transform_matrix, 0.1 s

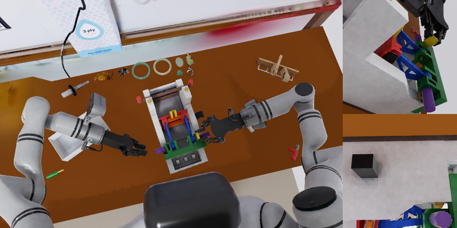R 241 -116 150, -10 96 -26, -99 -10 0, 23. L 240 76 131, -42 -76 -50, -70 -8 71, 24. Camera 118 7 975, 25 -6 -97, -22 -97 0
right matrix: 0.028 -0.995 -0.101 0.241 -0.258 -0.105 0.960 -0.116 -0.966 -0.001 -0.260 0.150; gripper: 0.023
left matrix: 0.575 -0.704 -0.417 0.240 -0.645 -0.076 -0.761 0.076 0.504 0.706 -0.498 0.131; gripper: 0.024

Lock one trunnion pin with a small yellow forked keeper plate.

right matrix: 0.027 -0.994 -0.103 0.241 -0.259 -0.106 0.960 -0.116 -0.966 0.001 -0.260 0.148; gripper: 0.000
left matrix: 0.575 -0.705 -0.417 0.241 -0.645 -0.077 -0.760 0.076 0.504 0.706 -0.499 0.131
